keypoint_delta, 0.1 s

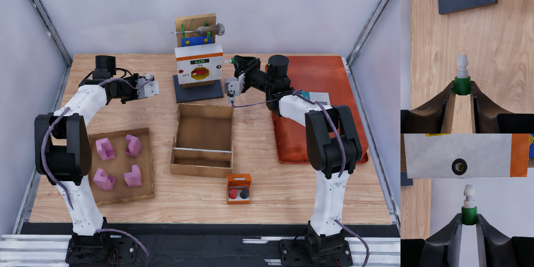R 112 767 734, -75 18 64, -3 -97 23, 17. L -215 837 673, 57 64 52, 12 56 -82, 17. Camera 947, -1 86 51, 100 1 0

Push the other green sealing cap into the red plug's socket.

R497503504502488506503522499 L536475505492454560497465524
